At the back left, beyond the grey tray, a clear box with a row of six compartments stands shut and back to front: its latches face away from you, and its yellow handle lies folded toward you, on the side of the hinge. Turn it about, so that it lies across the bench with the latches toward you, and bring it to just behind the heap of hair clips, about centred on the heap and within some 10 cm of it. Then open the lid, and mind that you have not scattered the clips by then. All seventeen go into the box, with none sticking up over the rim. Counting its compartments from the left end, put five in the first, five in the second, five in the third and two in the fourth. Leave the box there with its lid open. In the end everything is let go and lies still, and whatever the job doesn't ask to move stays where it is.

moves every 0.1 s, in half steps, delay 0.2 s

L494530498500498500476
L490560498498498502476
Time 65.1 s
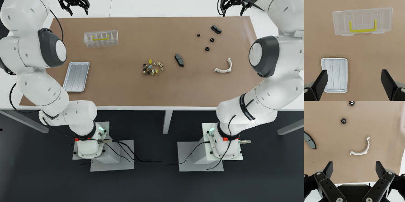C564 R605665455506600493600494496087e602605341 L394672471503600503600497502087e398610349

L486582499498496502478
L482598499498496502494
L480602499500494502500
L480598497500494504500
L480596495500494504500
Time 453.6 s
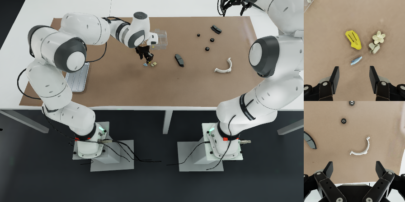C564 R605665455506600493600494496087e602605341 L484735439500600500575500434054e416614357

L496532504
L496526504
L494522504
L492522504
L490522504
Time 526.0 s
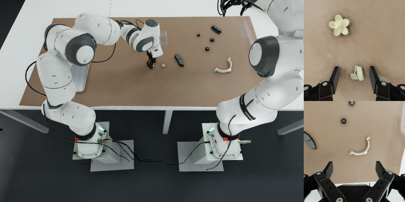C564 R605665455506600493600494496087e602605341 L497747439500600499463499407054e421622369

L494492496
L494492496500500500460
L494492496500500500460
L492494494500500500460
L492498492500500500463
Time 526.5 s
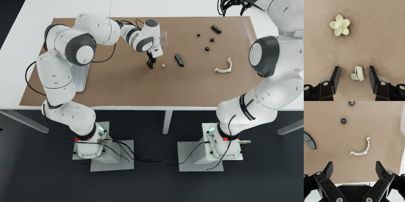C564 R605665455506600493600494496087e602605341 L498746439500600500463500407044e421622369

L492500492500500500479
L492500494500500500479
L492500494498500500479
L492500494
L492500494
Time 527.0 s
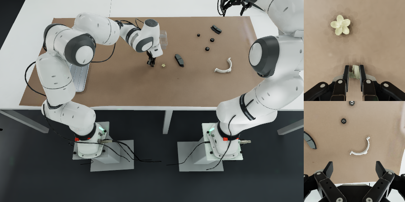C564 R605665455506600493600494496087e602605341 L497746439500600500463501407021e421621368

L492500494
L492500494
L492462494
L492426494498498502490
L494404494498482500490
L498392494498466500490
L502394494498456498490
L504402494498452498490
L500386498496462498490
L494366502496472498490
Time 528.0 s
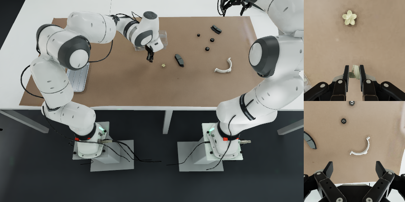C564 R605665455506600493600494496087e602605341 L495732439499600502478502402021e419616361

L490346506496480498490
L484334511496484496490
L490378506496488496490
L496426502494494496490
L506470496494498496490
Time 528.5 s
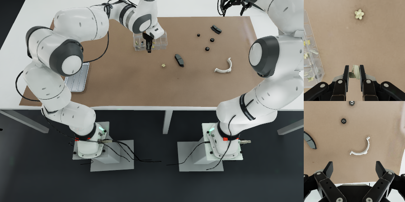C564 R605665455506600493600494496087e602605341 L492709441499600502495502400021e416612353

L510494496492498496490
L512496496492500496490
L512496496492500496490
L512496496494500496490
L512496498494500496490
L512496498494500496490
L512496498494500496490
L512496498494500496490
L512496498494500496490
L510496498494500496490
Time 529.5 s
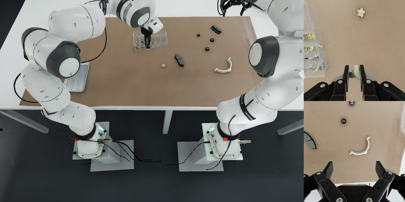C564 R605665455506600493600494496087e602605341 L491703441499600503497503400021e414611350

L510496500
L508498504
L508498504
L508500504
L508500504
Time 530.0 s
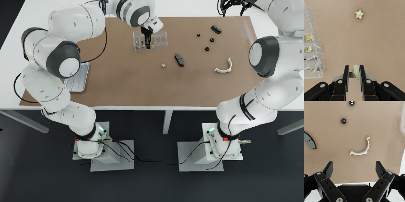C564 R605665455506600493600494496087e602605341 L491702440500600501498501400021e414611350

L508500504
L506500504
L508500504
L506500504
L506500504
L506502502
L506502502
L501510516498518500490
L495520530498534500490
L492528542498546500490
L488532552500552500490
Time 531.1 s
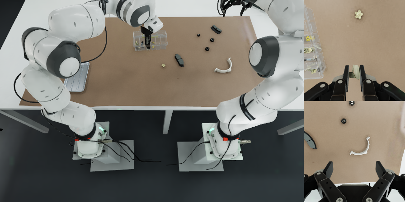C564 R605665455506600493600494496087e602605341 L491703441500600500494500400021e415612351

L490534556500554500490
L490534558502556500490
L490534562504556500490
L490532564506556500490
L490532564506556502490
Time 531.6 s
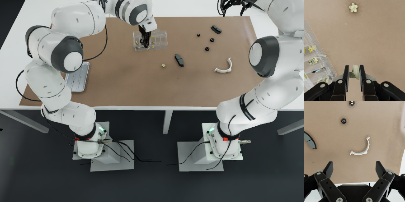C564 R605665455506600493600494496087e602605341 L488708447501600497464498407021e415614357

L488532564506556502490
L490532564506556502490
L490532564506556500490
L490530564506556500490
L490528566506556500490
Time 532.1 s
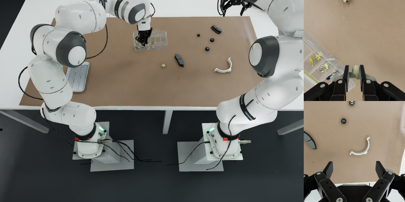C564 R605665455506600493600494496087e602605341 L485713455501600497435498424021e415617364

L490526566508558502490
L493524568508558502490
L495520568506558500490
L497518570506556500490
L495516570504556500490
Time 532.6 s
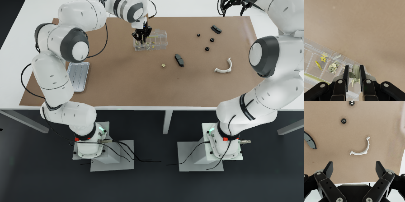C564 R605665455506600493600494496087e602605341 L481718464500600498413499451021e415621370

L495516568504556502490
L496522562504552502490
L496526556502548502490
L498532546502534502490
L499534536502522502490
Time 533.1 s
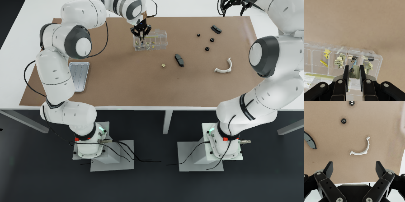C564 R605665455506600493600494496087e602605341 L480721474501600499402501482021e414626377

L501532530502512502490
L503522522504508502490
L503518522504506502490
L503516520506506502490
L505518520506506502490
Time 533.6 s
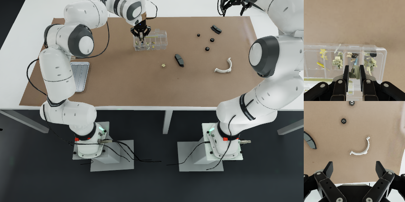C564 R605665455506600493600494496087e602605341 L479726478501600497400501492021e415630382

L505520522506506502490
L505522522506506502490
L505520522506504502490
L505514520506504502490
L505510520506504502490
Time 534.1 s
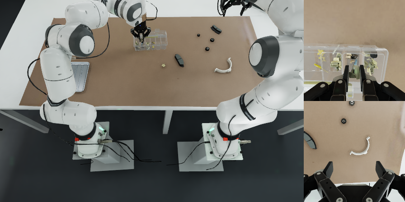C564 R605665455506600493600494496087e602605341 L479729479500600497400500492021e415631383

L505506520506504502490
L505504520508504502490
L505504518508504502490
L505504518506504502490
L505504516506504502490
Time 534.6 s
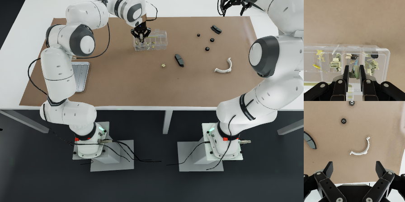C564 R605665455506600493600494496087e602605341 L479730479501600497400500492021e415632384

L505504516506504502490
L505504516506504502490
L505504516506504502490
L505504516506504502490
L507504514506504500490
L506504510
L502502506
hold
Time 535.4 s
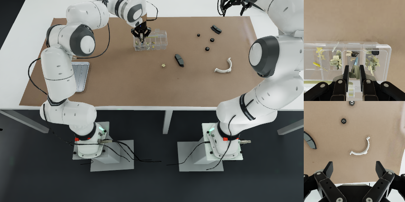C564 R605665455506600493600494496087e602605341 L479730481500600499400500494021e415632384

hold
hold
L498500502500500500514
L498500500500500500507
L500500500500500500507
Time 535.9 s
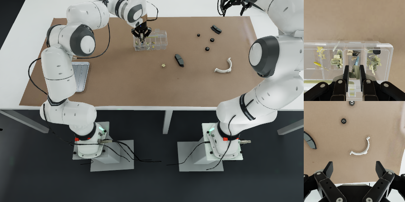C564 R605665455506600493600494496087e602605341 L479730481500600500400500494021e415632384

hold
hold
hold
hold
hold
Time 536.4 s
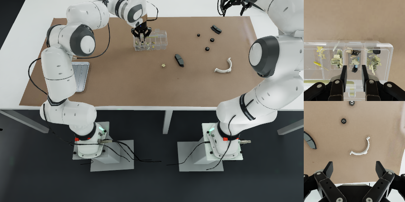C564 R605665455506600493600494496087e602605341 L479730481500600500400500494028e415632384

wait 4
L500480500
L500462500
L517462475500496500518
L532470449498492502518
L543480424496488504517
L547484408496486504500
L546484400498484506500
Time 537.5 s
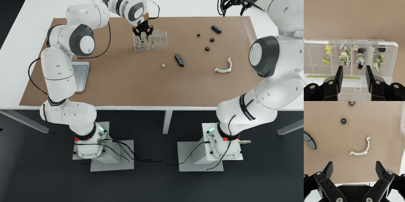C564 R605665455506600493600494496087e602605341 L484727480502600501400502493044e415632384

L540482400500484506500
L540482400500484506500
L538482402502484504500
L539484406502484502500
L539486406502484502500
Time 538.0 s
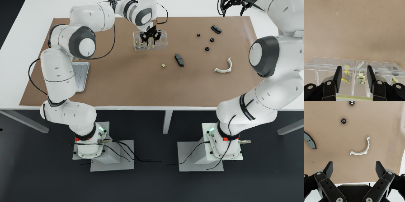C564 R605665455506600493600494496087e602605341 L496727467501600499401501486046e419629380

L541488406500482502500
L541488408500482502500
L543488406500482500500
L543490406500482500500
L539492408500482500500
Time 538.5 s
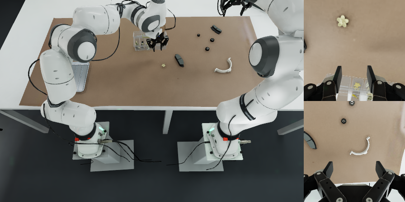C564 R605665455506600493600494496087e602605341 L507726453500600500402500478046e422626375

L521492431500486500500
L510506444500488500500
L502516456500490500500
L500522460500490500500
L499520464500492500500
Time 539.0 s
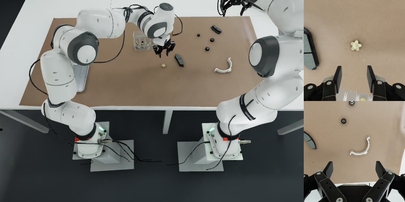C564 R605665455506600493600494496087e602605341 L516727442500600500404500472046e424625372

L497520472500492502500
L493520478502494502500
L491520484
L492522488
L492522492
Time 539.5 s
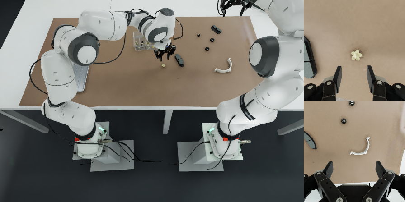C564 R605665455506600493600494496087e602605341 L517731438501600499405500470046e425625372

L492524494
L492522494
L494518496
L494514496
L494510496
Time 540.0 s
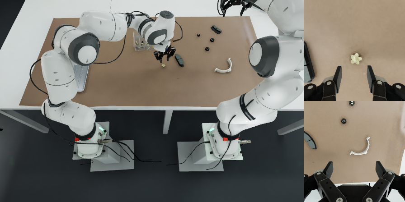C564 R605665455506600493600494496087e602605341 L517734437501600499405500470046e425625372

L494508496
L492506496
L492506496
L492506496
L492506496
L492506496
L494504496
L494500496
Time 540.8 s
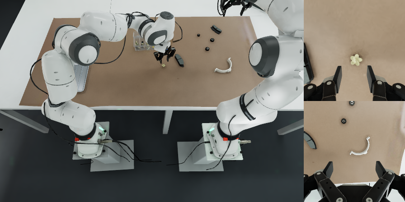C564 R605665455506600493600494496087e602605341 L517735437501600499405500469046e425625372

L494496498
L492494500
L492494500
L492492500
L494492498
L494492498
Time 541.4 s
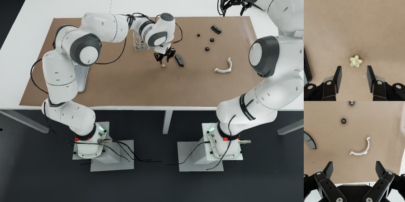C564 R605665455506600493600494496087e602605341 L517736437500600500405500468046e426625372

L494492496
L494492496
L494492496
L494492496
L494492496
L494492498
L496494498
L496496498
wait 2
